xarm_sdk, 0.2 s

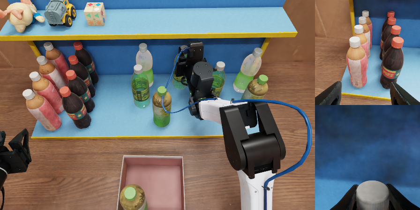R 622 -123 215, 98 18 7, 19 -98 0, 29. L 261 331 276, 95 9 -29, 10 -100 0, 50. Camera 24 -21 741, 56 0 -83, -2 -100 -1
right.set_servo_cartesian([621.7, -122.6, 215.2, -0.8, -85.7, -168.5])
right.set_gripper_position(263)
left.set_servo_cartesian([260.7, 330.9, 275.5, -179.3, -73.3, 4.8])
left.set_gripper_position(460)

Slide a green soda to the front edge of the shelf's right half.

right.set_servo_cartesian([579.2, -123.9, 241.2, 1.2, -84.6, -172.1])
right.set_gripper_position(0)
left.set_servo_cartesian([260.8, 331.1, 275.8, -179.3, -73.4, 4.8])
left.set_gripper_position(461)
